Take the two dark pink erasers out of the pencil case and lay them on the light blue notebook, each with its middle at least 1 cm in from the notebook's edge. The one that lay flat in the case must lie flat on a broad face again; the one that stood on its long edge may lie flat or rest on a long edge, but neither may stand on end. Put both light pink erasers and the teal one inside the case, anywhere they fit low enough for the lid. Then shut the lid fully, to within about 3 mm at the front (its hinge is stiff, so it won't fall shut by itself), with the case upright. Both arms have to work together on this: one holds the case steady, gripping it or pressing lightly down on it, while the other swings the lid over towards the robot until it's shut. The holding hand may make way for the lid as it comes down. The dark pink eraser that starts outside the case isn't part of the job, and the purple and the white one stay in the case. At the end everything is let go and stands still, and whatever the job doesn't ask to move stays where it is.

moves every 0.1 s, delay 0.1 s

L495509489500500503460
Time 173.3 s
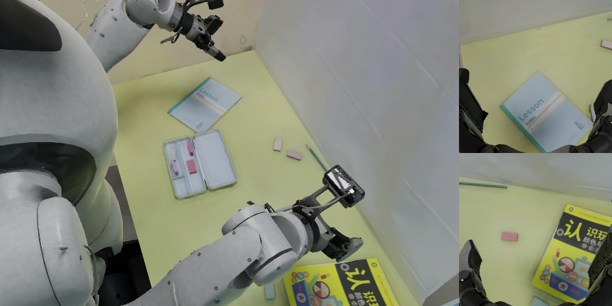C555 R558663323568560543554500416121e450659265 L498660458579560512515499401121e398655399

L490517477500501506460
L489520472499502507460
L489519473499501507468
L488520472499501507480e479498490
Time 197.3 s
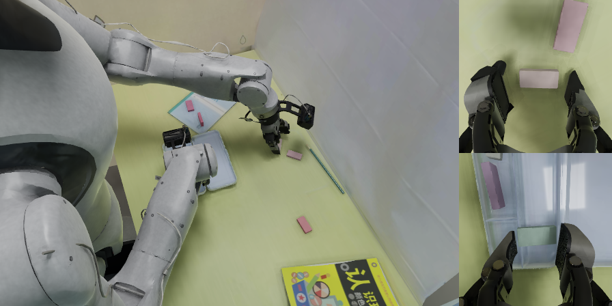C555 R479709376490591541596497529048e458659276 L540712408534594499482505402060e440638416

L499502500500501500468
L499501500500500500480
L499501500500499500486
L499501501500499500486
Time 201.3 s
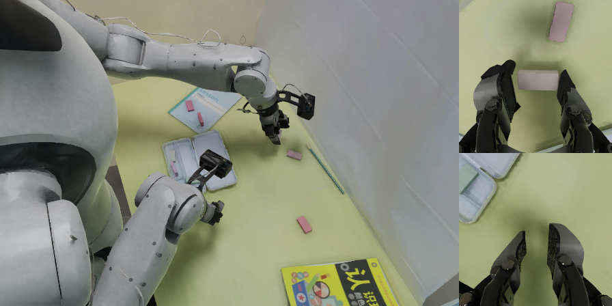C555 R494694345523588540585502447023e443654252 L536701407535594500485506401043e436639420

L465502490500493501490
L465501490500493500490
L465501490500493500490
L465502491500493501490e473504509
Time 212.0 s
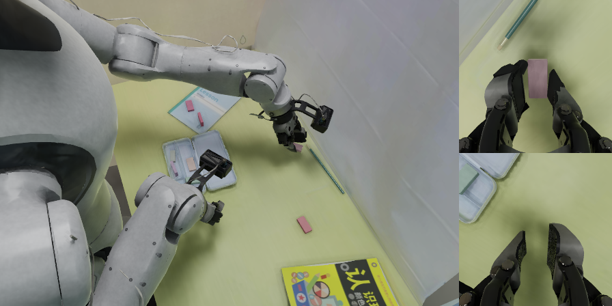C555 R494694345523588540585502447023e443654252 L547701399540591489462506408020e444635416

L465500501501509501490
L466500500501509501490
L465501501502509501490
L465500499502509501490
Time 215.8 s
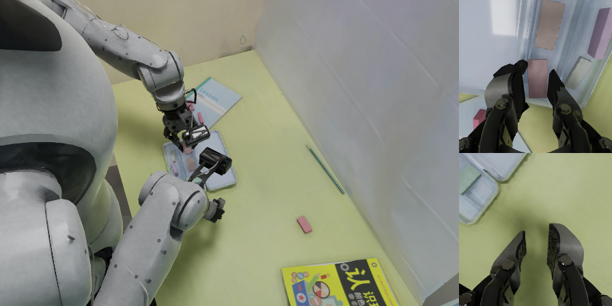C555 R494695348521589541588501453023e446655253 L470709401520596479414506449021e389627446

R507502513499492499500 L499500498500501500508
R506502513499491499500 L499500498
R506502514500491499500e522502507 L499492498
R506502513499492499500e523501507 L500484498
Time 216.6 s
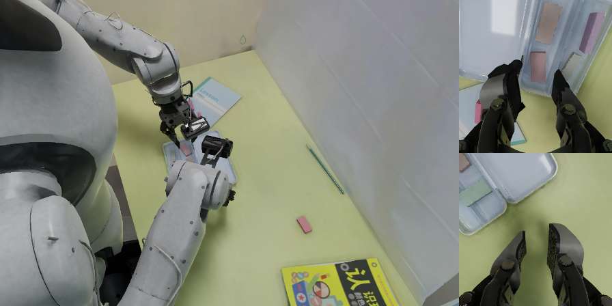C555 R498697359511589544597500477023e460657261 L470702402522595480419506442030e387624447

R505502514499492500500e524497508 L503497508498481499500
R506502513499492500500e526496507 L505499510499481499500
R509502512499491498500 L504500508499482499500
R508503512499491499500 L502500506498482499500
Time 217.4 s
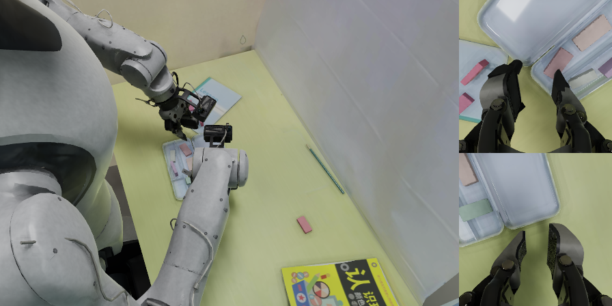C555 R502698370500590544600499501023e474655269 L472701409534594493464506407029e380624445

R508502512499491499500 L492500500498482499495
R506501514499491499500 L490501499498482499500
R506502513499492499500e521491512 L487501498498482499500
R506502514499492499500e522489511 L486501497498481498500
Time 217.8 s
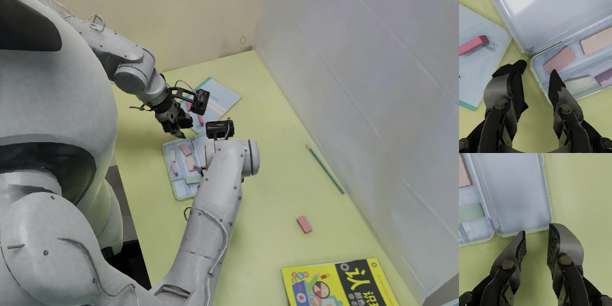C555 R504699375496591542599499514023e481653274 L469701410536593501491505401022e375624442

R508502510499492499500 L486501497499483498500
R506501510499494500500 L487501496498486499500
R505501509500495500500 L490500497498489500500
R503500505500497499500 L495500498499494500500
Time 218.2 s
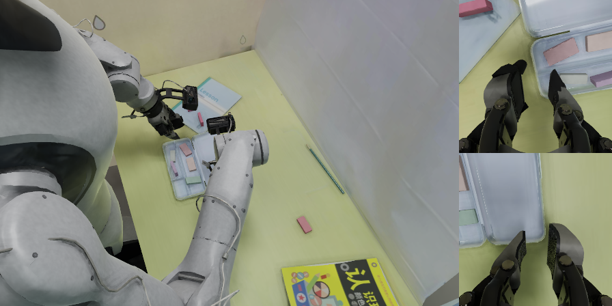C555 R506700380491591541597498525023e487649278 L463702409537593509517503401022e370625439

R502501503500498499500e512492502 L496500498499495500500
R502501505499497500500e514491503 L495500499500493499500
R506502503498496499500 L494500498499492499500e489506487
R505501505499496499500 L493500497499492499500e488507484
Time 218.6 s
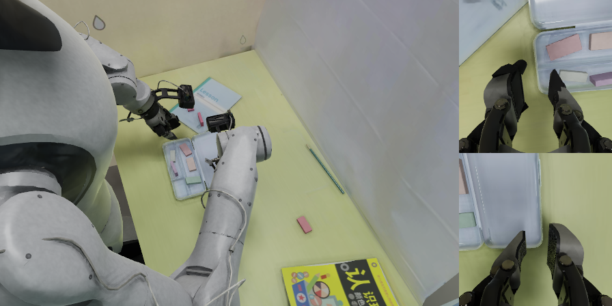C555 R506700382490591540596498528023e490648280 L461702409536592511524502403022e368626437

R502501505500497500500 L493500499499492500500
R501500503 L496500498499496500500
Re505496500
Re505497499
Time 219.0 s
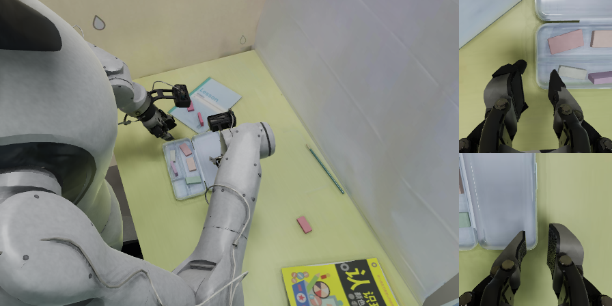C555 R507701384489591539595498531023e492646282 L459702409536592513532501405022e365627433

R502501499
R502501499
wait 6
R500511500 L501511501
R500522500 L501522502
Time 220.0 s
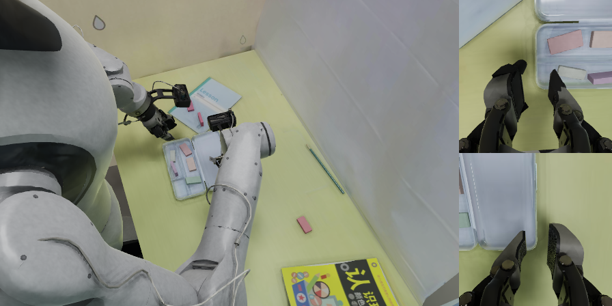C555 R507701384489591539595498531023e493646282 L460702409536592513532501405022e365627433

R499523499 L499523501
R497519500 L499517499
R498512501 L499511498e498507489
R497508500 L499508499e497507489
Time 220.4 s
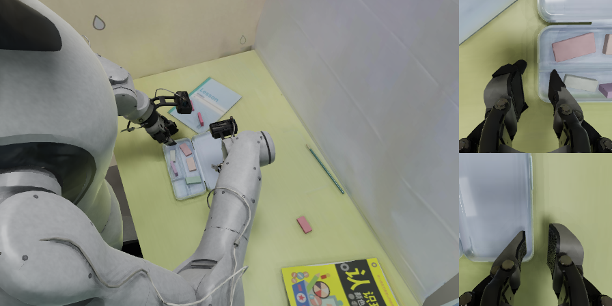C555 R508709384490591539595498531023e492647282 L460710409537592514532501405022e365630430

R497503500500499500478 L498505500500500501478
R497502500500499500478 L498503500500500501478
R498501500500500500489 L499502499500500501489
R498501500
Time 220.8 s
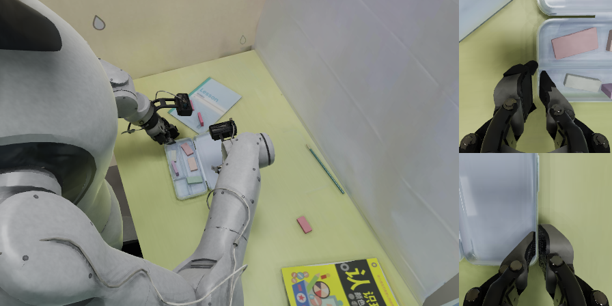C555 R508710384489591539595498531002e492647282 L460711409536592514532502405002e364631428

R498501500
R498501500 L499501499
R498495500502500493499
R497488500505500485499 L499501499
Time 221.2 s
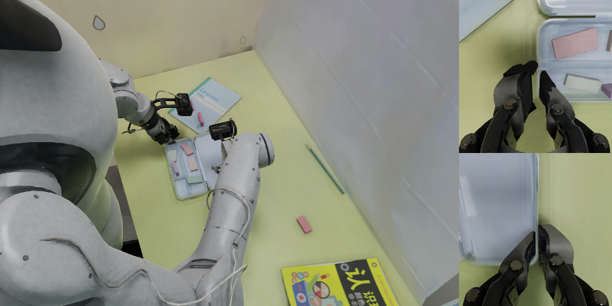C555 R508710384492591540595495531002e491647281 L460711409536592514532502405002e364632427

R496485499506499482499 L498501499
R494485498506499483499 L498501499
R493486498506499483499 L499501499
R493486498506499483499 L499501499
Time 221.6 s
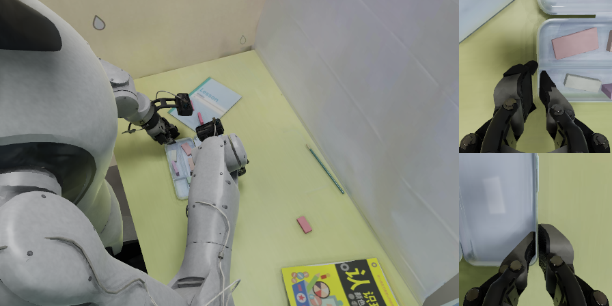C555 R507704383515587547590469529002e489649275 L460711409536592514532502405002e364632427

R494492499504499491499
R494494498503499492499 Le496501494
R494492499504499489499 Le496502494
R493492499504499490499
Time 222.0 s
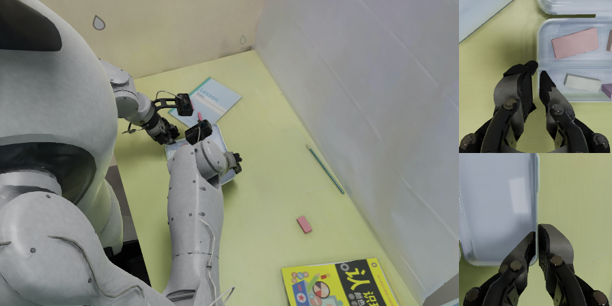C555 R505699383530580552583451527002e487649271 L460711409536592514532502405002e364632427

R495496499502500495499
R495497499502500495499
R494495499502499493499
R493495499502499493499
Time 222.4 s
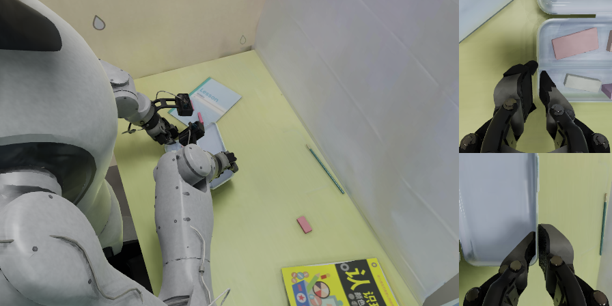C555 R504697382538574555577441525002e485650269 L460711409536592514532502405002e364632426

R494495499503500493499
R494497499502500495499
R496499500
R497500500
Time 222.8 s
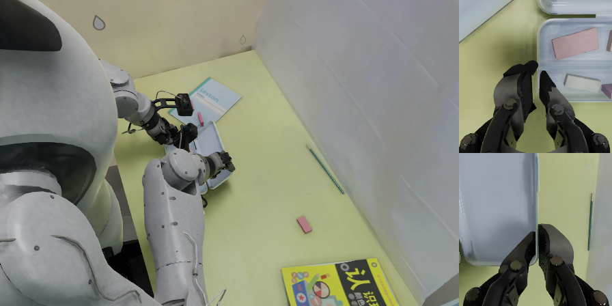C555 R502695382545569557571434523002e484650267 L460711409536592514532502405002e364632426

R497500500
R497500500
R498500501
R498500501
R498500500
R498500500
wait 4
R499501501500499500540
R499501501500499500540
R502499499500501499540
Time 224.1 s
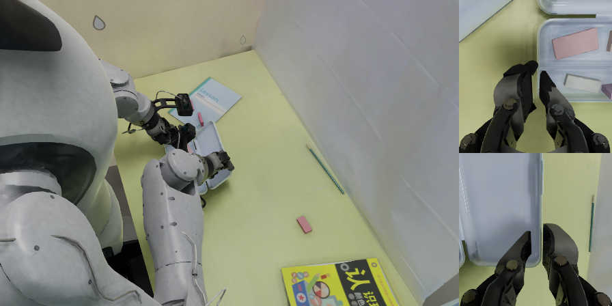C555 R501696382543569558572435524031e484650267 L460711409536592514532502405002e364632426

R504499499500501499523
R503499500500500499510
R503499500
R503499500
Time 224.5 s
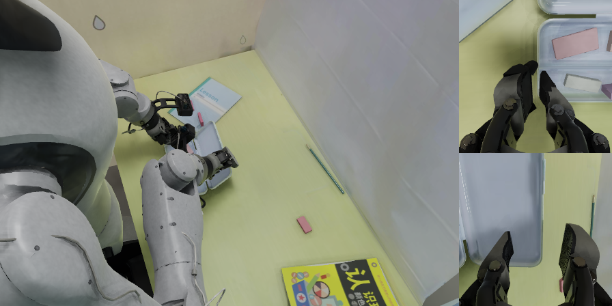C555 R501696382544569557571434524053e484650267 L460711409536592514532502405002e364632426

R502499500
hold
R498503499498500508500
R495507498495500516500
R501504500494501518500
R504502502495501518500
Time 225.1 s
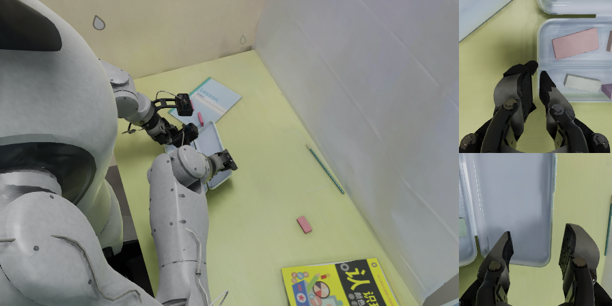C555 R500698381532578553581448528053e485650268 L460711409536592514532502405002e364632426

R506502502495501517500
R505503501494501517500
R503504502494501518500
R503504502494501518500
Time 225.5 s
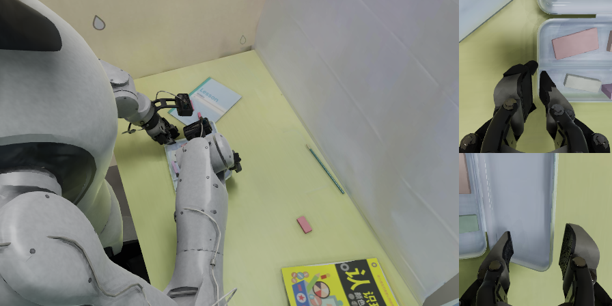C555 R501700381510588546591474531053e488649273 L460711409536592514532502405002e364632426

R501503501494501518500
R498502500495501518500
R494500499497500510500
R491500498
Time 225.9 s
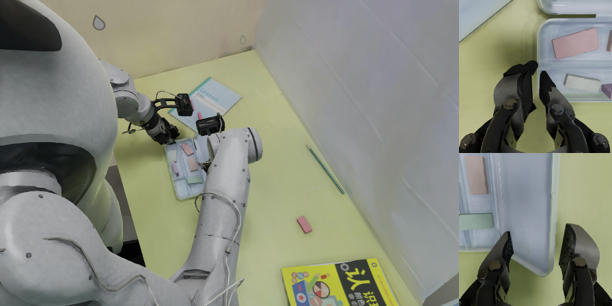C555 R500702381487591538595500532053e490648278 L460711409536592514532502405002e364632426

R485494497
R482490495e504497492 Le497501495
R481486494e508495491 Le497501495
R480486493
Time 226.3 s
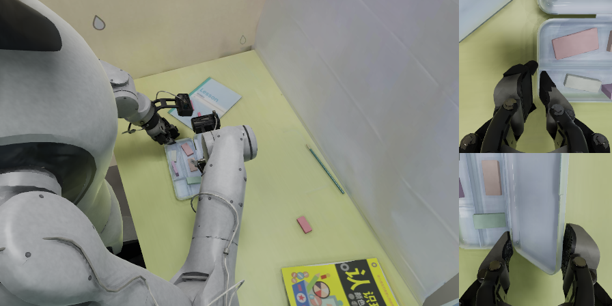C555 R495698379487591538595501531054e490648277 L460711409536592514532502405002e364633425

R480488493
R479489493
R477492493e507495492
R476494493e509493492
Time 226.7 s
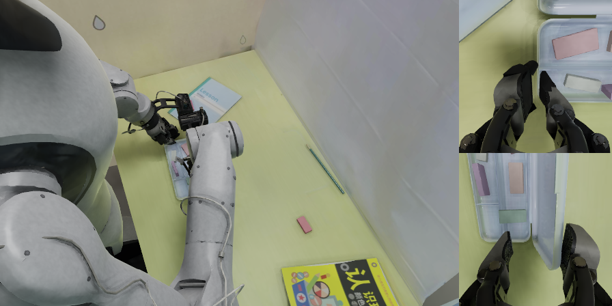C555 R487693377486591538595502531054e491647274 L460711409536592514532502405002e363633425

R480497492
R481500493
R481504493
R480506492e505496494
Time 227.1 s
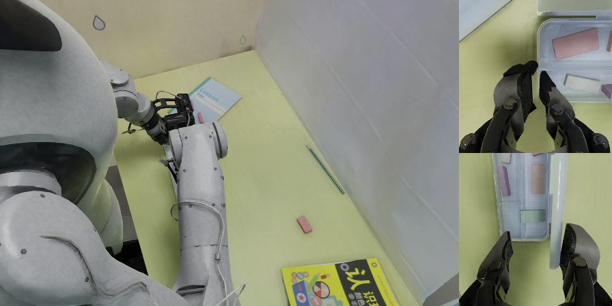C555 R481692375487591539595500531054e493646272 L460711409536592514532502405002e363633425

R482507493e508493495 L499501500500500500521
R488507494 L499501500500500500521
R490506496 L500494501500500500515
R490506496 L502486501
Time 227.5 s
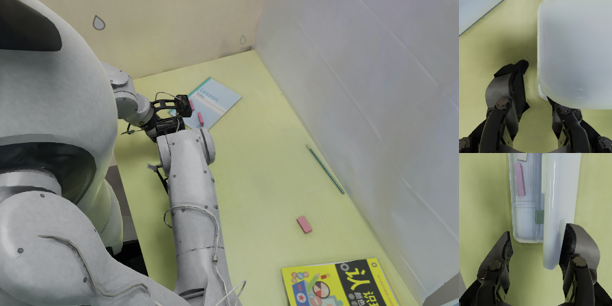C555 R475694373487591538595501532054e494645271 L459711409535593513532502405020e363632425

R489508496e504497498 L497483515
R489509496e505496498 L492483527
R491508495 L492483535
R491508496 L495484533
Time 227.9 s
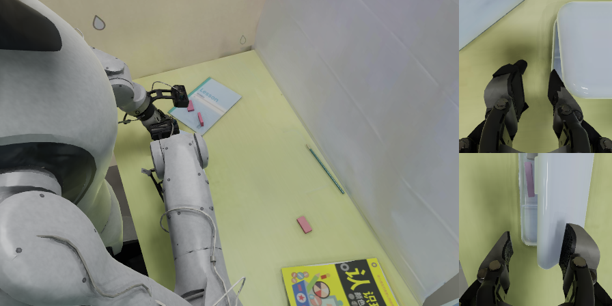C555 R472697372486591538595501532054e494644270 L456706414535593512532501405022e360627429

R492506497 L499489522
R491508496 L501489517
R491510496e502498499 L502488516
R491509496e504497499 L503490514
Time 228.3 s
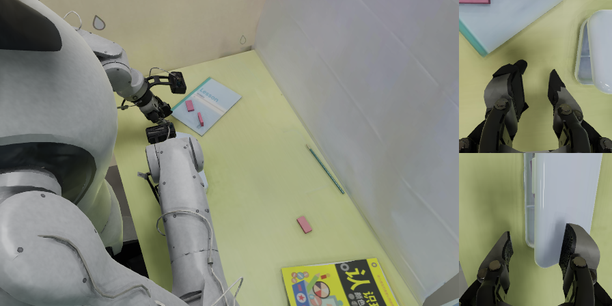C555 R469700371486591539595501531054e494645270 L455701424535593513532501405022e358621432

R495509496 L502494507
R495510497 L502497502
R495510497 L502498502e498501497
R495509497 L502498502e498501497
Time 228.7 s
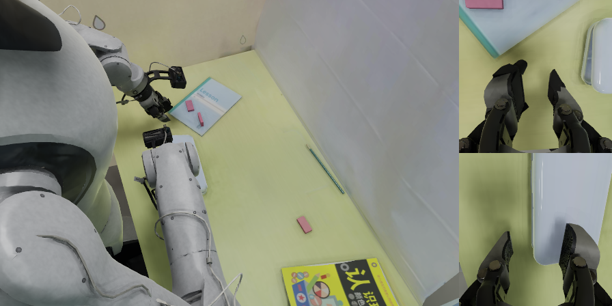C555 R467703371486591538595501532054e494644270 L455700425535593513532501405022e357620433

R496508497 L502498502
R495507497 L502498501
R496507498 L502498501
R497507498 L501499501
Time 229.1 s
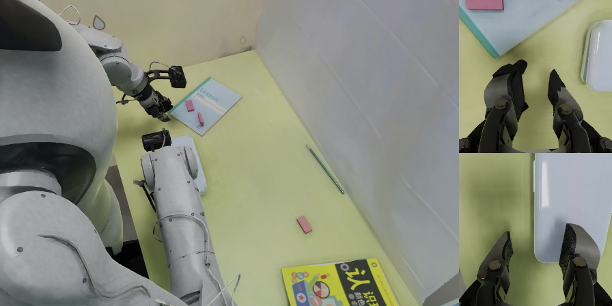C555 R467705370486591538595501532054e493645269 L455700425535593513532501405022e357620432

R497507498
R496507498
R497505498
R497504498
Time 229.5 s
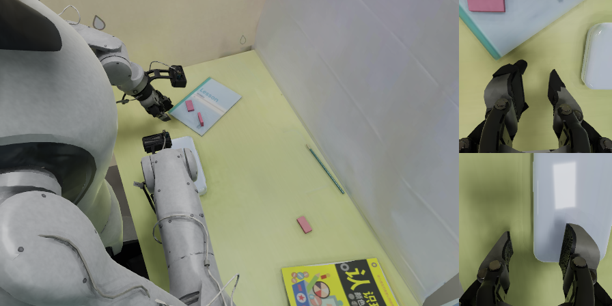C555 R467706370487591539595500532054e493645269 L455700425535593514532502405022e357620432

R497504498
R497504497
R497504497
R497504497
R497504497
R497504497
R497504497
R497504497
R497504497
R497504497
R497504497
R497495497
R497486497
R498473500
R501466502
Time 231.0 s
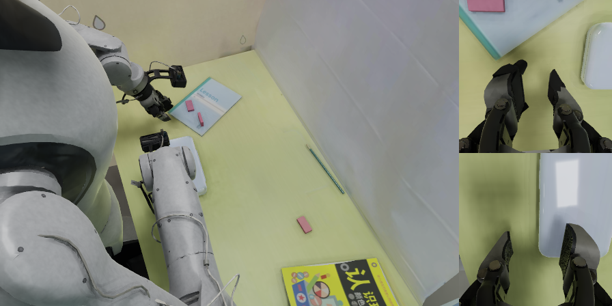C555 R465703369486592537595502532054e493645269 L455700425535593514532502405022e357620432

R501465503
R501466502
R501479502
R500491503e508494503
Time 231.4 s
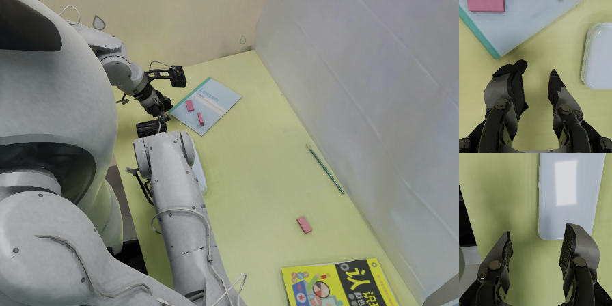C555 R466691369486592537595502532054e496643270 L455700425535593514532502405022e357620432

R500498501e506495502
hold
hold
hold
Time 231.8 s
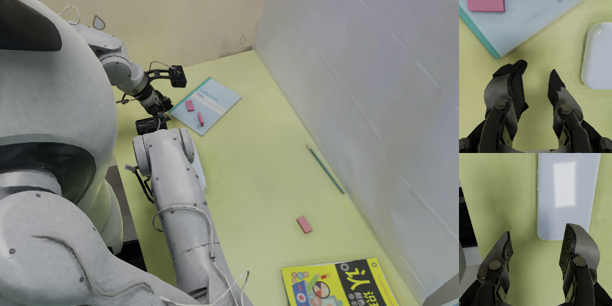C555 R466690370486592538595501532054e497642271 L455700425535593514532502405022e357620432

hold
hold
hold
hold
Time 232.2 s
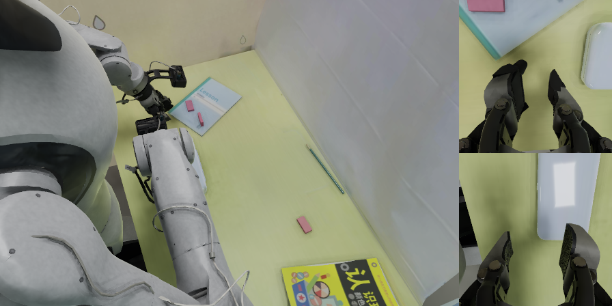C555 R466690370486591538595501532054e497642271 L455700425535593514532502405022e357620432

hold
hold
hold
hold
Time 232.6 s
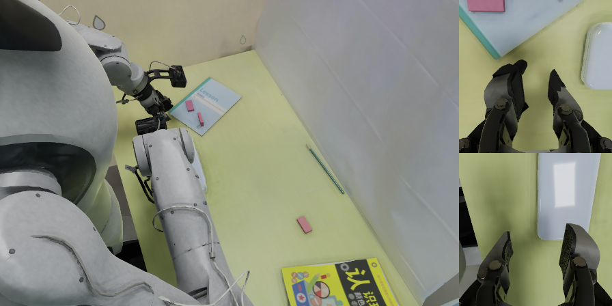C555 R466690370486591538595501532054e497642271 L455700425535593514532502405022e357620432

hold
hold
hold
hold
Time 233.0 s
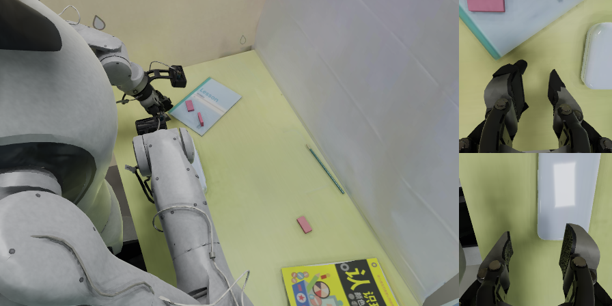C555 R466690370486591538595501532054e497642271 L455700425535593514532502405022e357620432

done
